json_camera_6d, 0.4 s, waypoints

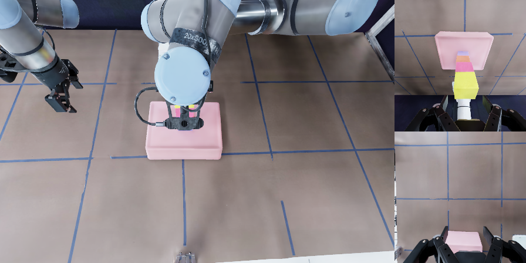R -385 -101 610, -5 42 91, -4 -91 42, 88. L -36 -128 561, -5 -18 98, -100 1 -5, 88. Camera 807, 5 -42 -91
{"right": {"position": [-0.385, -0.101, 0.610], "rotation": [-0.998, 0.014, -0.062, -0.038, -0.907, 0.419], "gripper": 0.088}, "left": {"position": [-0.036, -0.128, 0.561], "rotation": [-0.003, 0.984, 0.181, -0.999, 0.006, -0.050], "gripper": 0.088}}

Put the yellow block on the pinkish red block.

{"right": {"position": [-0.385, -0.101, 0.610], "rotation": [-0.998, 0.014, -0.062, -0.038, -0.907, 0.418], "gripper": 0.087}, "left": {"position": [-0.035, -0.144, 0.525], "rotation": [-0.004, 0.984, 0.176, -0.999, 0.006, -0.054], "gripper": 0.087}}
